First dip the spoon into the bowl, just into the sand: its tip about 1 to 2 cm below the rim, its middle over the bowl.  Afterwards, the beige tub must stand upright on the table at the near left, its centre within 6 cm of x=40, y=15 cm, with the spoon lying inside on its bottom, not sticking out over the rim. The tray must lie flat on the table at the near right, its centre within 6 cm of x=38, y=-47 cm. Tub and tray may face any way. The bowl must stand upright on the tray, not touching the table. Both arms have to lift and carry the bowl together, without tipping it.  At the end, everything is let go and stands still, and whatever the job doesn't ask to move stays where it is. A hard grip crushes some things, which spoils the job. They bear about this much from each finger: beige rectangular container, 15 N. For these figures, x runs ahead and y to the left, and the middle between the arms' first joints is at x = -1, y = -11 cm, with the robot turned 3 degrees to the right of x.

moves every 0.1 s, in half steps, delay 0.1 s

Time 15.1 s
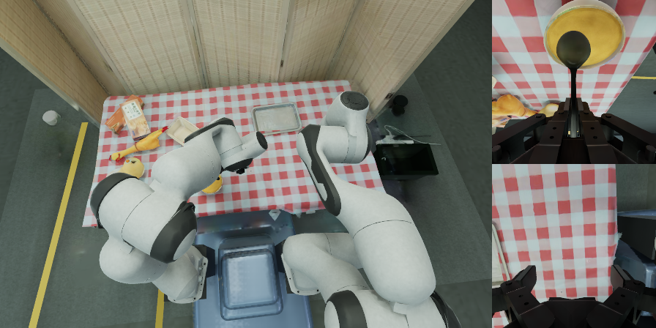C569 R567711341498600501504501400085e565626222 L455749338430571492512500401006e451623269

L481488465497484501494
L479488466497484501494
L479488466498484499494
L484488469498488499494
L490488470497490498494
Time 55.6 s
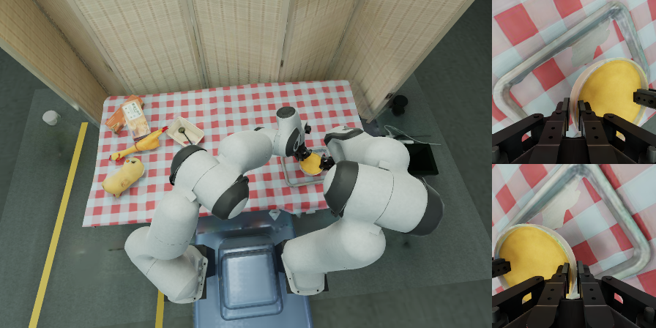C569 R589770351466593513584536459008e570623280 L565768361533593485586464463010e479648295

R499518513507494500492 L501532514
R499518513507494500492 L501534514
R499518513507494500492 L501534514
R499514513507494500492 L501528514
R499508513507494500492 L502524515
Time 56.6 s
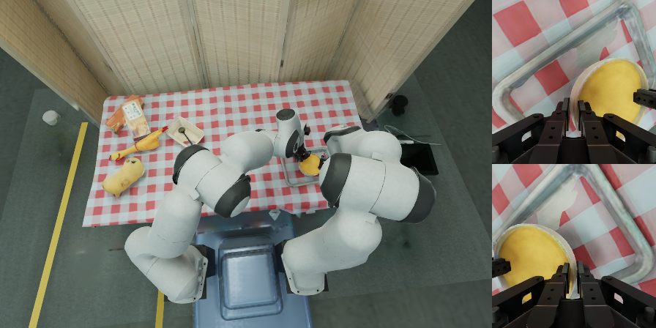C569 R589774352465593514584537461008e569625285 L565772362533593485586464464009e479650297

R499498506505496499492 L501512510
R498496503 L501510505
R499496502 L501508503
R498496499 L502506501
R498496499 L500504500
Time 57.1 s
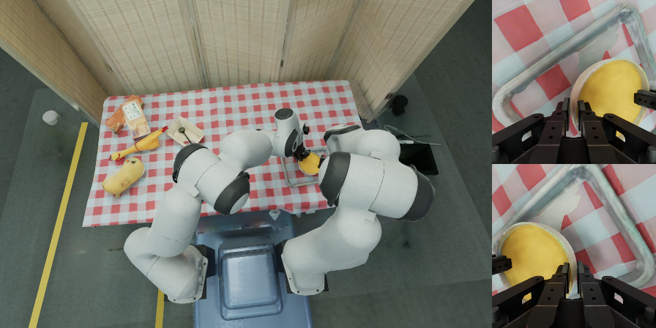C569 R590774353466593515585537463008e569625286 L566773363534593485585462464009e479651298

R497496498 L500504500
R497496498 L498504499
R497496498 L498504499
R495496497 L498504499
R495496497 L498504499
R497496498
R496494500
R496494500
R496494500
R496494500502500501532 L498502499500502500531
R496494500502500501532 L498502499500502500531
R496496500500500500530 L498500499500502500530
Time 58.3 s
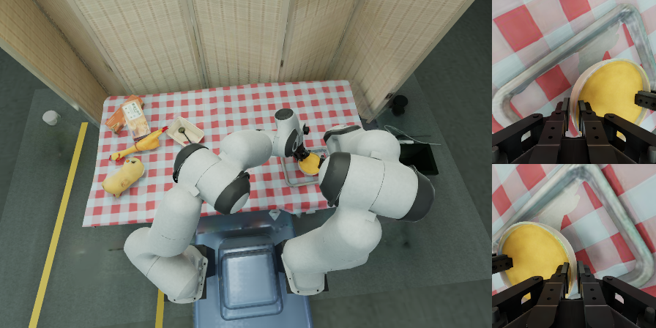C569 R589772354466592517585538463023e569625284 L565775363534593485585463464023e479652298

R501506491497500501521 L500494500500502500521
R504518486494500499512 L502490501501502498513
R507524485492500498500 L501486503
R509522489492500498500 L501486505
R510518495494498499500 L500486504
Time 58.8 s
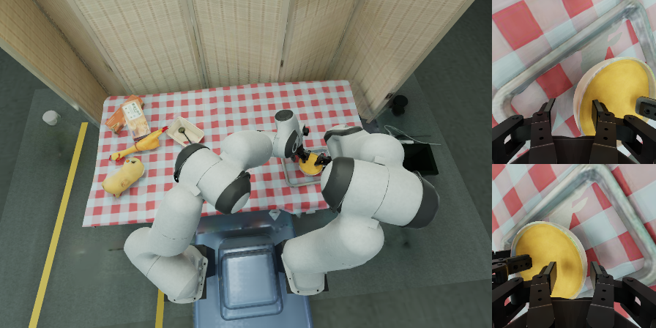C569 R588772353465592517584539463040e569624282 L566775363534593485585463463040e480652299

R512514500 L499488502
R510510503 L497492501
R510504506 L497494498
R506500506 L495494497
R504498505 L495496497
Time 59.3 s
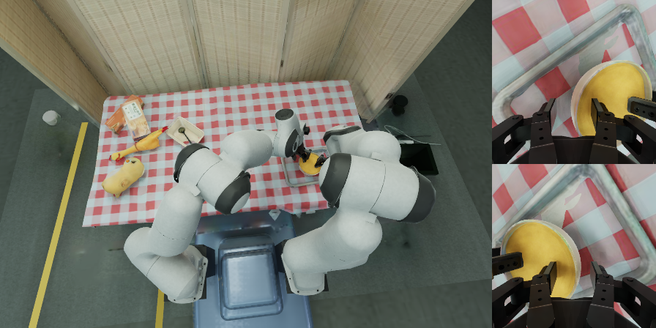C569 R589774353466593515585537463040e569625284 L566774363535593485585462463040e479652298

R512468496 L484470500
R521440489 L475444503
R526398488502502501528 L466402505499500502512
R522360487505504503528 L460372504498500503512
R511356490507506504540 L461374499498500503517
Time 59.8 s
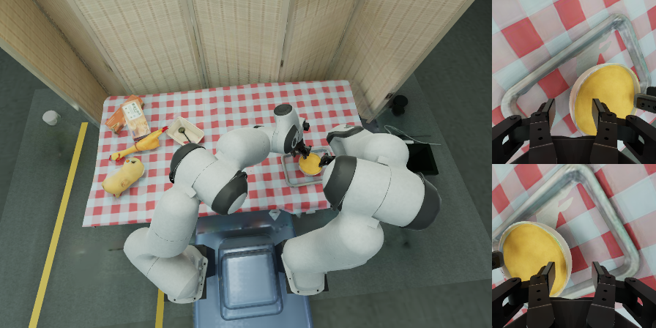C569 R595766351467594510587534464052e571623278 L564764366536592486584461462051e476648296

R499366490509506505533 L464390494497498505509
R487410490509506505524 L471436490497498505508
R481450489507504504515 L479476488497496505500
R477480488505502503505 L484504488496496507500
R479496488 L488514488496496507500
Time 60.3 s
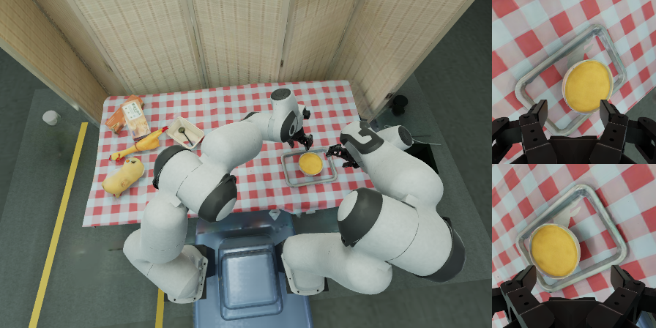C569 R597750352466593514585537463085e573620261 L561748367537592486583461461060e471640292

R480498490 L489514491496496507500
R484496492 L491510495499496506500
R486494496 L495506497
R488492500
R492492502
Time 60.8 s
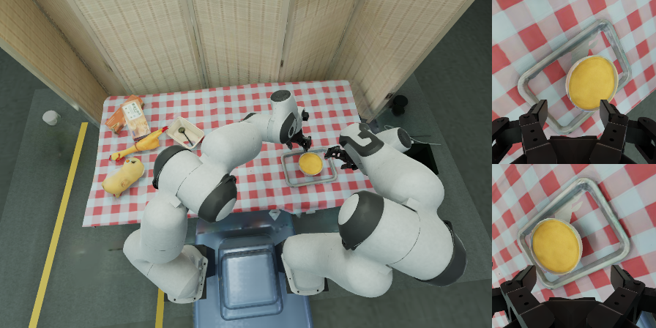C569 R595750350465593514585538463085e573620259 L560750366535593485585462463060e471640291

R495496504
R498500503
R500504504
R502506504
R502504504
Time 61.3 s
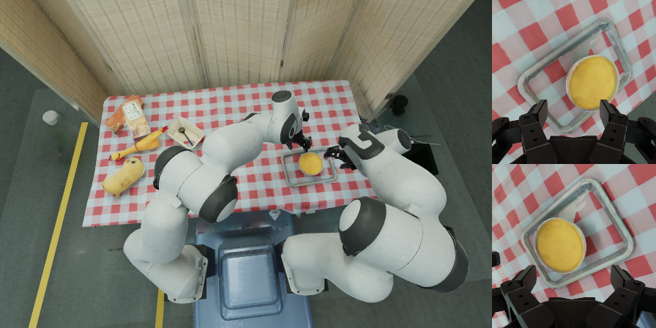C569 R594749350465592515585538463085e573620257 L560750365534593485585463463060e471640291

R503504502
R503504502
R503504502
R503504502
R502504501
R502504501
R502502501
hold
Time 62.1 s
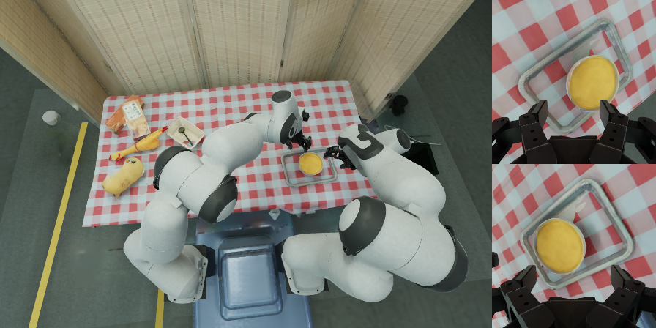C569 R595750350465593515585538463085e573620257 L560750365534593485585463463060e471640291

hold
L482502515e493500503
L428508550507502504500e477496512
L345514598514506511500e453490520
L250520638521510515500e423484526
L287516607516510512500e433484518
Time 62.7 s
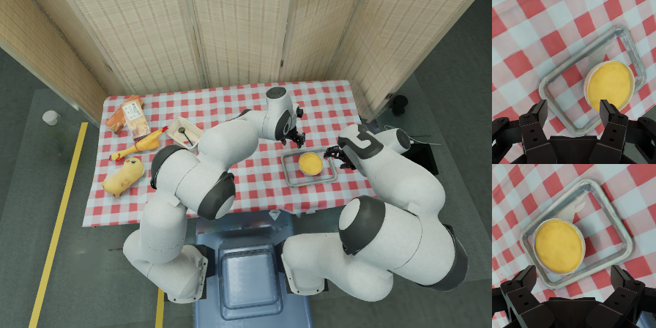C569 R595750350466593515585538463085e573620257 L538752380528596492587471460060e465639294

L234518603517512515500e416478515
L188520587518516520500e405474506
L264516553514516516500e427478500
L214516544512516519500e415476493
L188516521513520522500e411474485
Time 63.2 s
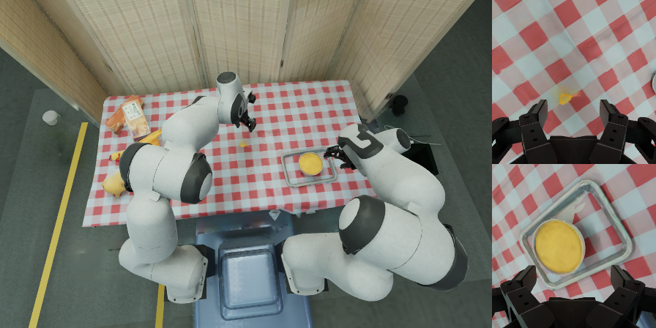C569 R595750350466593515585538463085e573620257 L484755397514599498587486452060e450637296

L267512506508518517500e432478485
L248512487507518516500e426478479
L261512470505518515500e431478475
L279512459504518516500e438480472
L332510461503516511500e453484474
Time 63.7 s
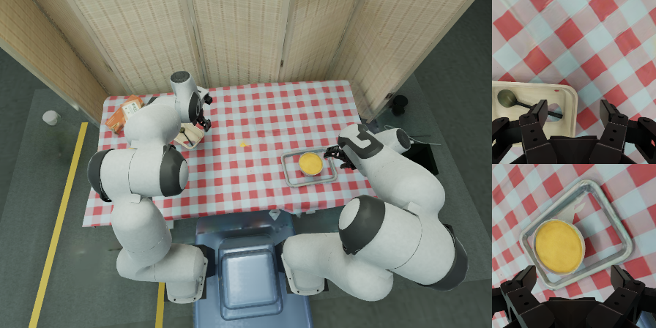C569 R595750350466593515585538463085e573620257 L434757395501600498584498446060e438634295

L410506471504512505500e475488480
L476502485504510500500
L510502495505508499500
L517502499505508499500
L513504501505506499500
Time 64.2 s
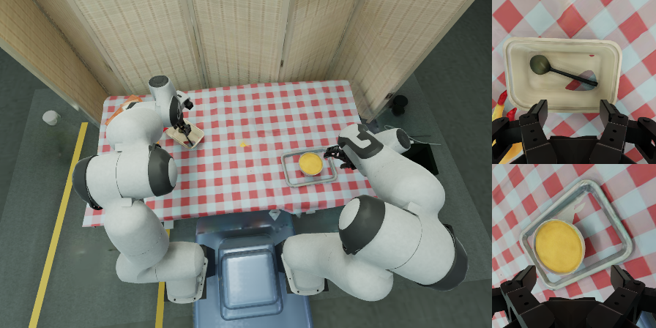C569 R595750350466593515585538463085e573620257 L426757392500600498583499444060e434633293

L509504501504506500500
L505504499
L503502499
hold
hold
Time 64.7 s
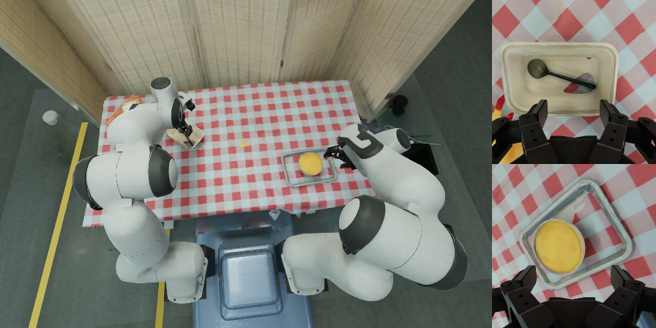C569 R595750350466593515585538463085e573620257 L427758392500600500581500442060e435633293

hold
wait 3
L500530500
L499560502
L499562502
L498582503
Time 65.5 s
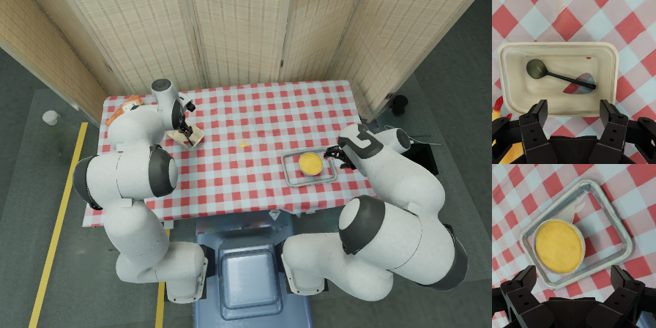C569 R595750350465593515585538463085e573620257 L427761392499600500581500441060e435633294

L498594508
L498588511
L498578511
L498566511
L496544502
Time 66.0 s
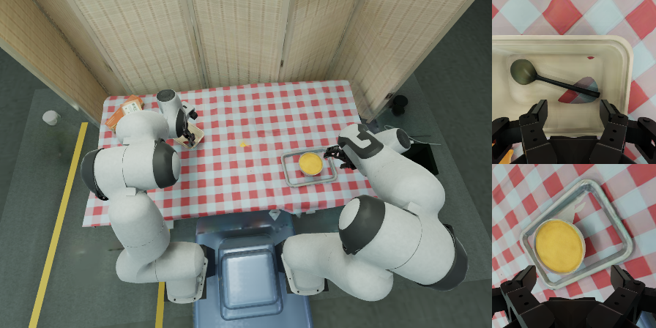C569 R595750350465593515585538463085e573620257 L427775391499600500581500441060e434638300

L494526494
L495514478
L494506464
L497500444
L497494428
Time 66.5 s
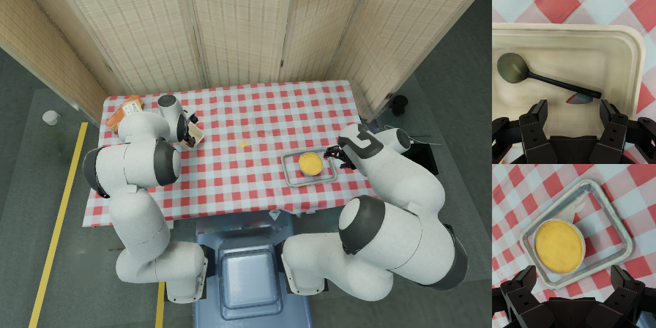C569 R595750350465593515585538463085e573620257 L426778386499600500581500442060e434637299

L499492417
L497492412
L498492410
L497492409
L497492409
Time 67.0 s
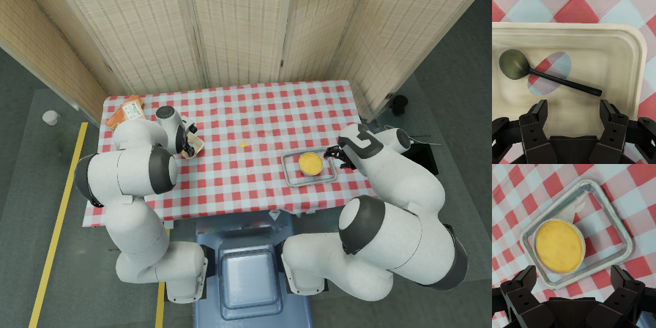C569 R595750350465593515585538463085e573620257 L427778373500600499581500441060e434633293

L497492409
L496492411
L496492411
L495492413
L495492413
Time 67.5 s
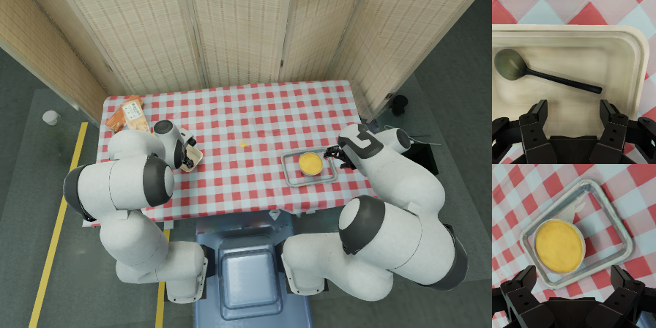C569 R595750350465593515585538463085e573620257 L427778355500600499581500441060e434627284

L494492414
L494492414
L491494418
L492494420
L490496431
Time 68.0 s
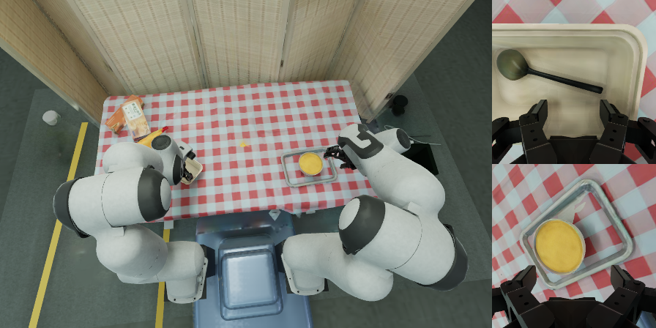C569 R595750350465593515585538463085e573620257 L427778340500600499581500441060e435624275

L491498438
L490474470
L491450499
L491412515
L491384515
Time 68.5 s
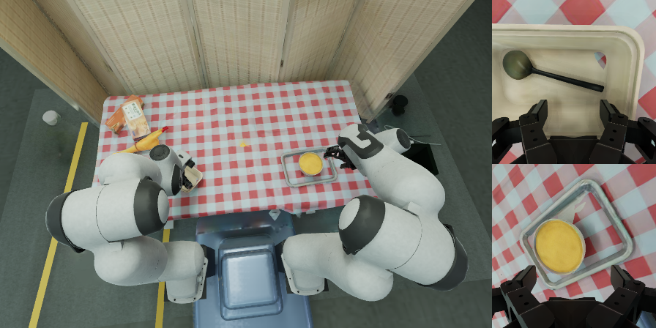C569 R595750350465593515585538463085e573620257 L427775335500600500581500441060e435622266

L491382511
L491392506
L493428500
L494460499
L492484498
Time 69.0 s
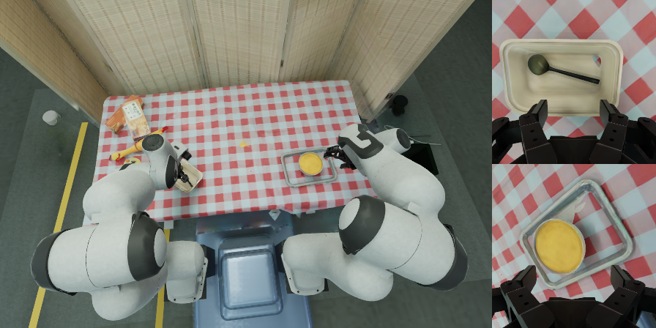C569 R595750350465593515585538463085e573620257 L427758337499600502580502441060e437619250

L493496496
L493500496
L493498496
L494498499
L496496502
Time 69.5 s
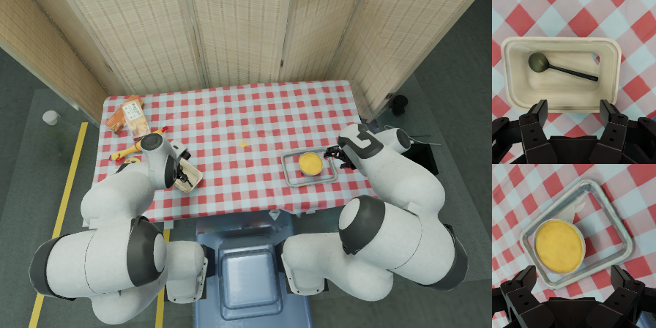C569 R595750350465593515585538463085e573620257 L426758336499600500581500441060e437619248

L499496506
L500496507
L501496505
L502500504
hold
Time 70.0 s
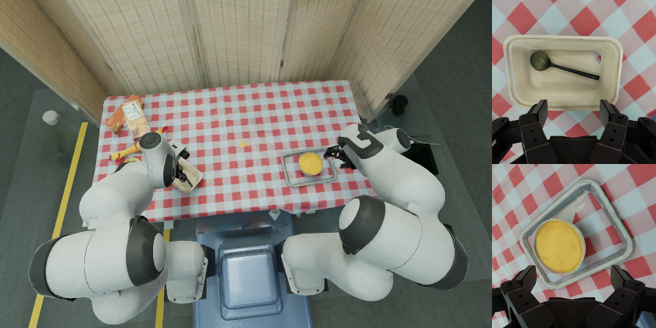C569 R595750350465593515585538463085e573620257 L426757337500600500581500442060e437619248

hold
hold
hold
hold
hold
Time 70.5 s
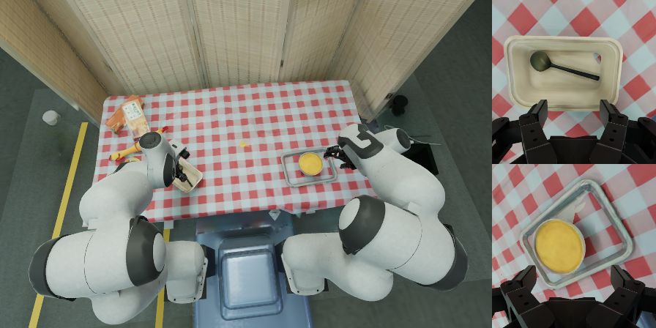C569 R595750350465593515585538463085e573620257 L426757337500600500581500441060e437619248

hold
hold
hold
hold
hold
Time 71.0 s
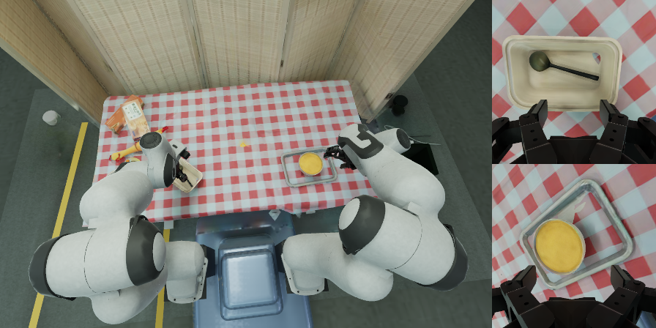C569 R595750350465593515585538463085e573620257 L426758336500600499581500442060e437619249

hold
hold
hold
hold
hold
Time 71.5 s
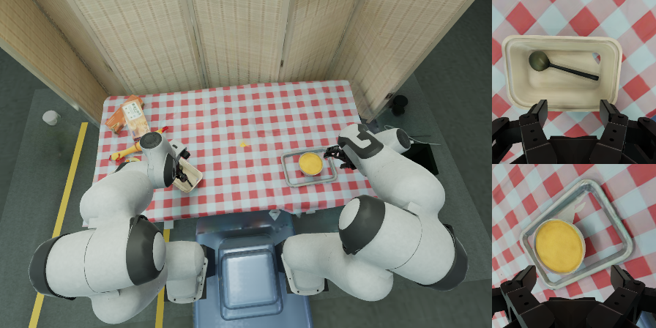C569 R595750350465593515585538463085e573620257 L426758336500600499581500442060e437619249

done
